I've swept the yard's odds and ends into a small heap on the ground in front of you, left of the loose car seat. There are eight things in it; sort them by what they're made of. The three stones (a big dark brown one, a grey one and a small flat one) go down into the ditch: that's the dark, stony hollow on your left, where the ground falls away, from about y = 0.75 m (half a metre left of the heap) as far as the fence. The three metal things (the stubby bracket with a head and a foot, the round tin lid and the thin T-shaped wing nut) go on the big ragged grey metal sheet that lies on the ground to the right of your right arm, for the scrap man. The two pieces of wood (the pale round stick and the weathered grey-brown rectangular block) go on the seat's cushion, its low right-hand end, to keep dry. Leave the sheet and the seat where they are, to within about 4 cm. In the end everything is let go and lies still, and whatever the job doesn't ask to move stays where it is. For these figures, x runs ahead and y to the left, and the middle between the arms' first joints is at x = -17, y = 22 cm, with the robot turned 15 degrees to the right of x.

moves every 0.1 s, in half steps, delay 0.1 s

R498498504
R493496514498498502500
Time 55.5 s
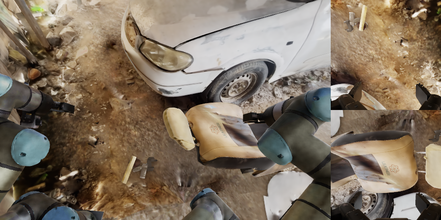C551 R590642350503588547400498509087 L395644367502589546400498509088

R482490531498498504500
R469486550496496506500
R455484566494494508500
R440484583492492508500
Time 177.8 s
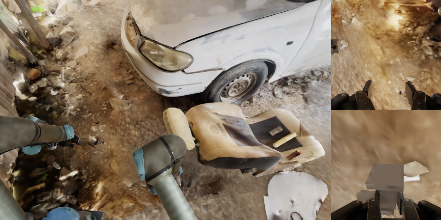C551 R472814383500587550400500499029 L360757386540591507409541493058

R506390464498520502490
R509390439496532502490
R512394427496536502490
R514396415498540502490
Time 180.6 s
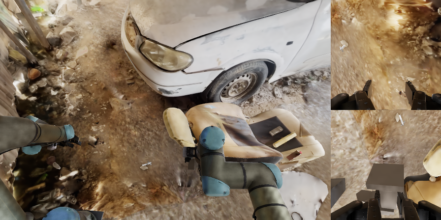C551 R543696328504599512515487598029 L360757386540591507409541493058

R594424497501540520490
R594422497501540520490
R596422497501540520490
R596422497501540520490
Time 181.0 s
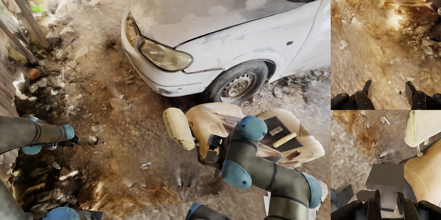C551 R560682327494599513541491591029 L360757386540591507409541493058

R596424497501540520490
R596424497499540520490
R596424495499540520490
R562450497501526514490
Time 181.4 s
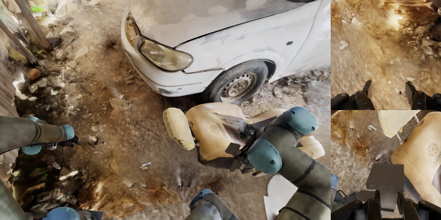C551 R578668327485598515563498577029 L360757386540591507409541493058

R526480499502512506490
hold
hold
hold
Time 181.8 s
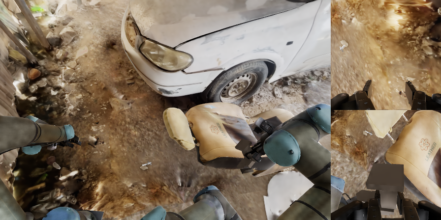C551 R583664326482597517570500572029 L360757386540591507409541493058

hold
R504500504
R521500511500496498490
R543502522502494496490
R570502534504490492490
R593508545505488490490
R615512554507486488490
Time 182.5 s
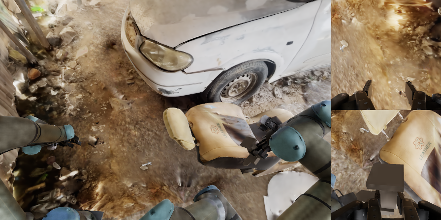C551 R592664331485597518567497574029 L360757386540591507409541493058

R637520559507484488490
R658528564507482486490
R674540567507478484490
R688554566507476480490
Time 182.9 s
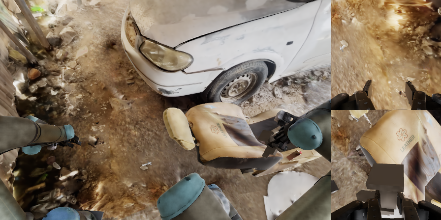C551 R617669342491597521558488581029 L360757386540591507409541493058

R702568563507474478490
R711584557507474476490
R717600551507474476490
R718618541505472474490
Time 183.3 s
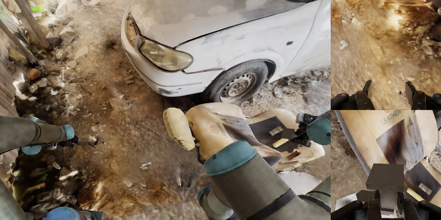C551 R654682353501597525541477588029 L360757386540591507409541493058

R718634533503472474490
R713652519501472472490
R705666507499472472490
R690680494496470470490
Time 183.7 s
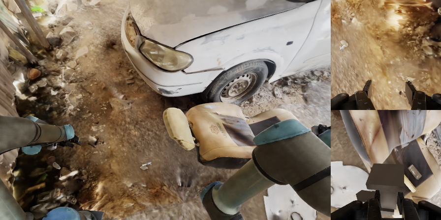C551 R694707359513595528521470593029 L360757386540591507409541493058

R675690483494472470490
R657700470494472470490
R636702461493474472490
R614704452491474472490
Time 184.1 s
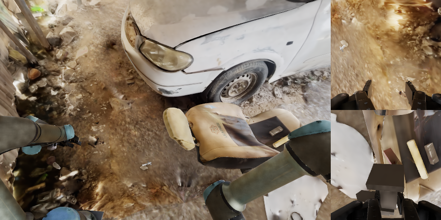C551 R725741356526592529498471596029 L360757386540591507409541493058

R593702445491476472490
R571698438489476473490
R553690437489478475490
R533678438487480477490
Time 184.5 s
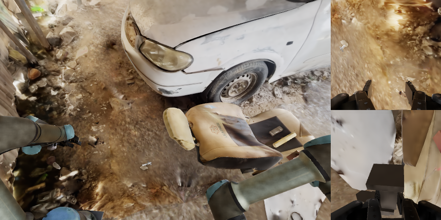C551 R741778346537588528478479595029 L360757386540591507409541493058

R517666437487482479490
R503650440487484481490
R493634444489486483490
R487616451489488485490
